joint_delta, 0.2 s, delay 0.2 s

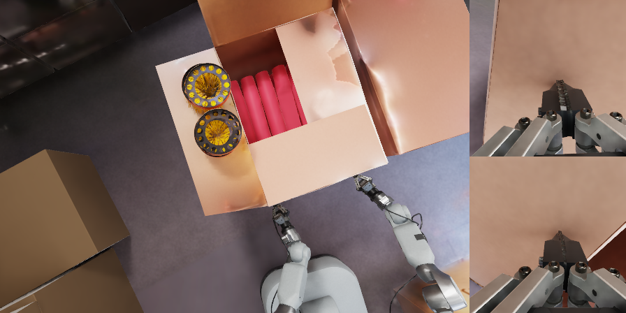R joints -41 64 5 29 8 25 -21, 612 -329 426, 81 30 -50, 48 -82 30, 0. L joints 46 -84 25 -47 -63 -35 -29, 573 101 429, 89 13 -43, 32 -86 39, 0. Camera 723 268 1794, 8 -2 -100, -24 -97 0

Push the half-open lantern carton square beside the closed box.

R496500500492501506497500 L508496500511500492503500
